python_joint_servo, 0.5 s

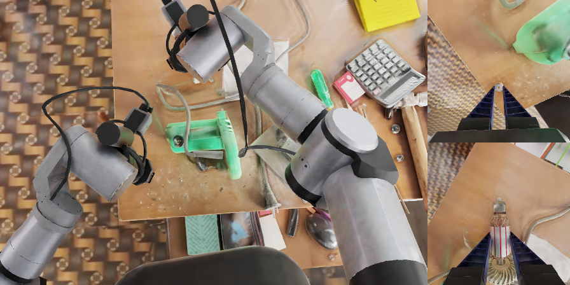R joints -66 -16 45 -45 -46 60 -78, 547 -52 40, 38 18 -91, 42 -91 0, 38. L joints -27 25 -33 -107 29 98 77, 322 108 29, 14 -10 -99, -57 -82 1, 20. Camera 172 -39 1012, 17 -3 -99, -17 -99 0
right.servo_j([-1.154, -0.282, 0.786, -0.793, -0.800, 1.041, -1.362])
right.gripper.move(0.038)
left.servo_j([-0.479, 0.436, -0.574, -1.869, 0.507, 1.704, 1.348])
left.gripper.move(0.020)

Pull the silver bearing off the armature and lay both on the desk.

right.servo_j([-1.160, -0.250, 0.788, -0.714, -0.804, 0.995, -1.397])
right.gripper.move(0.000)
left.servo_j([-0.542, 0.447, -0.636, -1.783, 0.549, 1.673, 1.311])
left.gripper.move(0.000)
